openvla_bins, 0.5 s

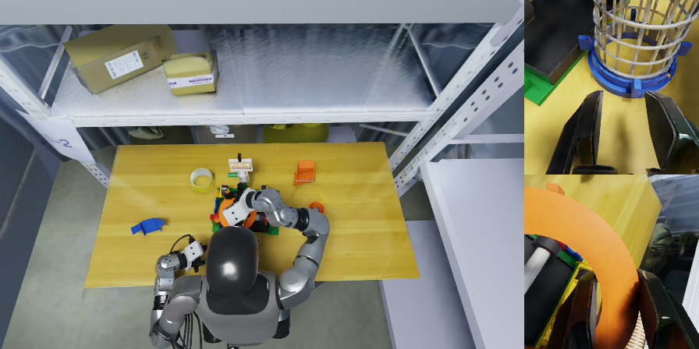R -104 78 897, -72 6 69, -40 -85 -34, 25. L -173 277 1033, 80 -8 60, 41 80 -44, 31. Camera 1116, 2 -46 -89

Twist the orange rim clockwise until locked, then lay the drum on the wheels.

126 154 133 84 164 97 0 128 137 131 129 126 131 94
